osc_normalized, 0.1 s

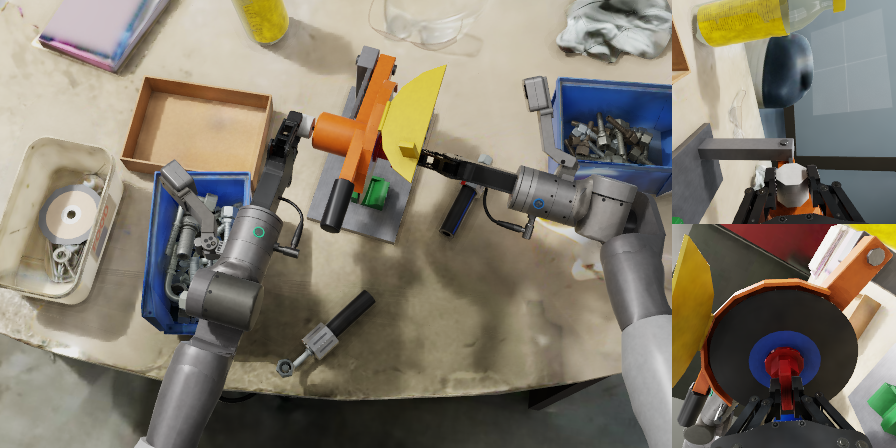R 547 -86 179, 31 95 0, 48 -16 -86, 10. L 585 63 178, 95 -28 -14, 13 -4 99, 28. Camera 118 9 1100, 34 0 -94, 0 -100 0

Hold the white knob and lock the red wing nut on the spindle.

[-0.012, -0.013, 0.002, -0.010, -0.030, 0.004, 1.00, 0.000, 0.000, 0.000, 0.000, 0.000, 0.000, 1.00]
